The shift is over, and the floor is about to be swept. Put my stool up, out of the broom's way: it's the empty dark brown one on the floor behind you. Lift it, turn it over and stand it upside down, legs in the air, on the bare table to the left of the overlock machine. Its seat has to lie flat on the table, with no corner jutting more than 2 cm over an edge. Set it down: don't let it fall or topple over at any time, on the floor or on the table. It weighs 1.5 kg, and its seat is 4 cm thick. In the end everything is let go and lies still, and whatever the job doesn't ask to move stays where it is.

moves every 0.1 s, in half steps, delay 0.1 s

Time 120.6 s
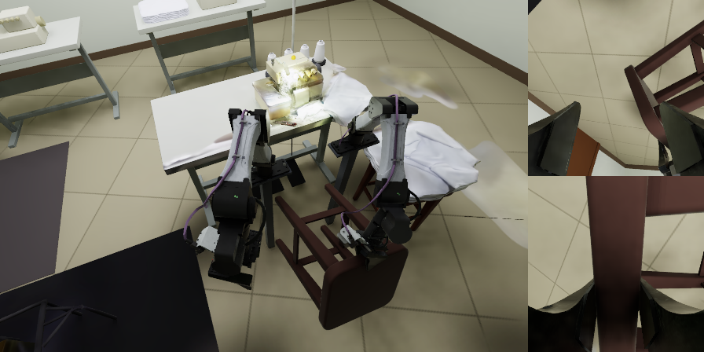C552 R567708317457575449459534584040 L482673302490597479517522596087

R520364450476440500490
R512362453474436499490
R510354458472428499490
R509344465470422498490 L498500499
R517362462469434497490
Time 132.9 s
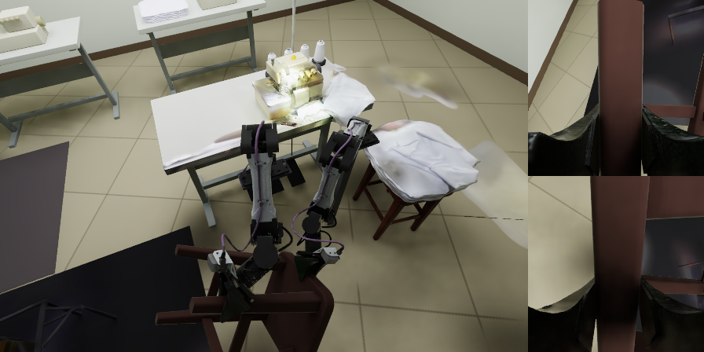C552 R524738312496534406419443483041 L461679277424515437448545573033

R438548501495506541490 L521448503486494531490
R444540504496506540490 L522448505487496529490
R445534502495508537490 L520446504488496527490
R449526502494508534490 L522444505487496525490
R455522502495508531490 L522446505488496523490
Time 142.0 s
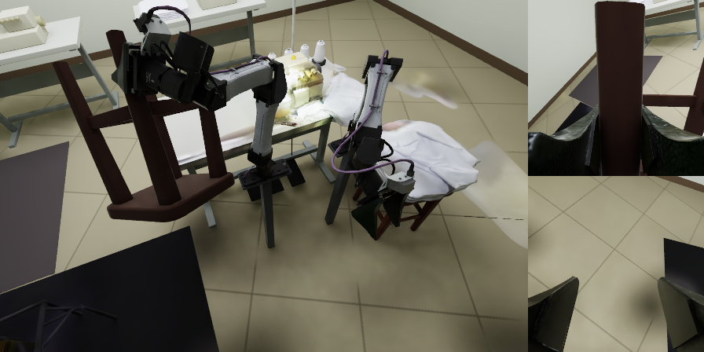C552 R574662324539528412415475454087 L410578388416490553545543578033

L462460512521498503490
L461462514522498501490
L457464518522500501490
L454464530522504501490
L451470513522498499490
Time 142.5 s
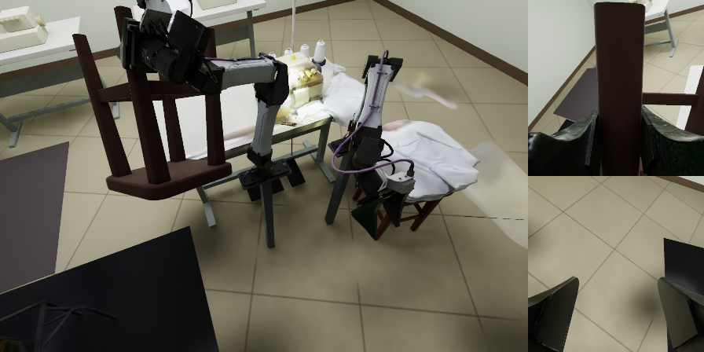C552 R574662324539528412415475454087 L412572404426491567557544569033

L447474512525498498490
L441478515525498498490
L437478529524504495490
L433480512524496495490
L427484512524496495490
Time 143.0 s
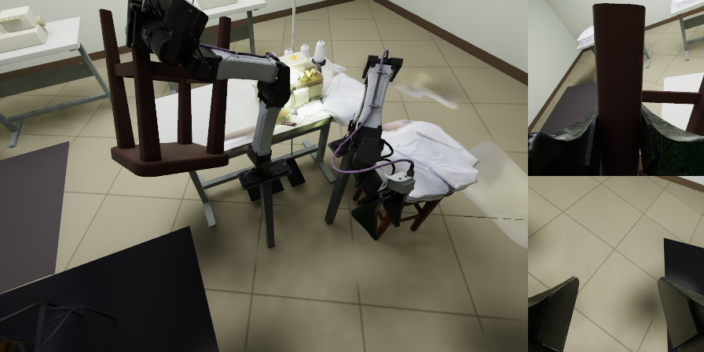C552 R574662324539528412415475454087 L415567421441491580569545557033

L414492512523496493490
L406496524523500493490
L402496509523494493490
L397500511524492491490
L389502519523492488490
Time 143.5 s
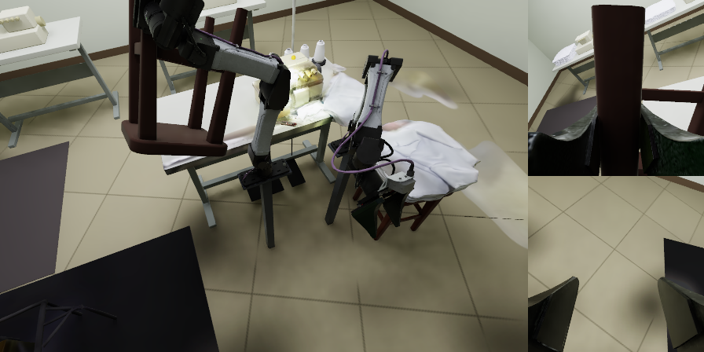C552 R574662324539528412415475454087 L419564436458491590579545542033

L385500533523496488490
L385500524523490488490
L386502526523488488490
L384504534521488487490
L386504550519492487490
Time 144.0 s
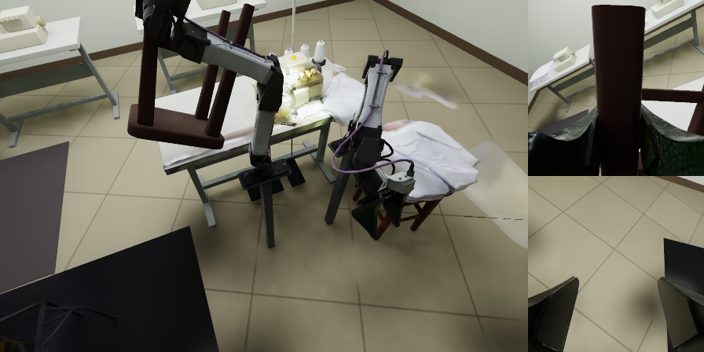C552 R574662324539528412415475454087 L420563448474491596586544527033

L384506541519488487490
L384508545519486487490
L387512553518486484490
L389512569515490485490
L388512560515486485490
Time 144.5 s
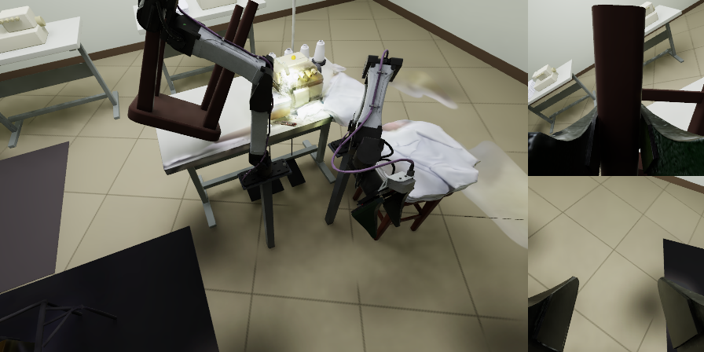C552 R574662324539527412415475454087 L422562461491490599589544513033

L389516563514484484490
L393520569511484485490
L398522584511488485490
L397522575510486487490
L398526578508484486490
